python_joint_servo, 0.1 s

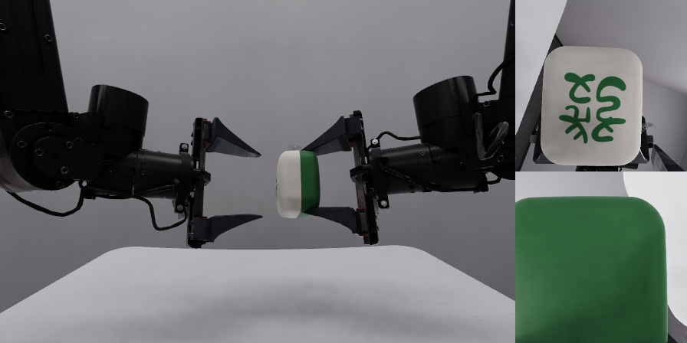R joints 18 110 28 71 -48 98, 332 -67 175, 41 90 -14, -34 1 -94, 78. L joints -27 115 34 72 38 -101, 332 6 173, 40 -91 -14, 35 1 94, 87. Camera -39 -6 203, 100 1 -3, 1 -100 -1
right.servo_j([0.315, 1.917, 0.488, 1.232, -0.839, 1.707])
right.gripper.move(0.078)
left.servo_j([-0.479, 2.000, 0.587, 1.259, 0.661, -1.760])
left.gripper.move(0.087)

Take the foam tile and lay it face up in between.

right.gripper.move(0.073)
left.servo_j([-0.484, 2.004, 0.618, 1.226, 0.660, -1.746])
left.gripper.move(0.088)
